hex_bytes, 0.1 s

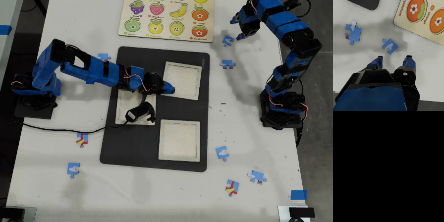R 227 627 475, -5 99 14, -27 -15 95, 46. L 28 652 300, 87 49 2, -49 87 -1, 2. Camera 681, 2 94 33, 100 -2 0

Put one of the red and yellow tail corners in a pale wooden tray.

7CB81280A80D7F68589B68007F280480E800800FCF
